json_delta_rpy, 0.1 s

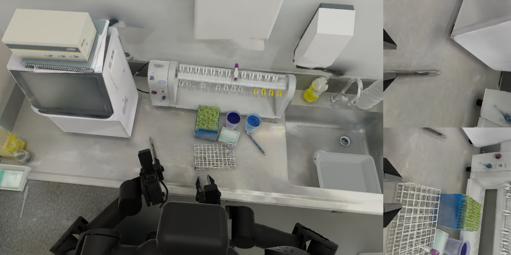R 306 -33 104, 84 23 -49, 27 -96 1, 29. L 368 198 67, 66 27 -70, 38 -93 1, 32. Camera 62 6 1159, 41 3 -91, 9 -100 1

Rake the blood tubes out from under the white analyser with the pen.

{"right": {"position": {"x": -3.7, "y": -13.3, "z": 0.5}, "rotation": {"roll": 0.4, "pitch": -0.8, "yaw": -0.6}, "grip": 0.28}, "left": {"position": {"x": 1.0, "y": -4.1, "z": -3.8}, "rotation": {"roll": -0.1, "pitch": -0.1, "yaw": 0.2}, "grip": 0.28}}
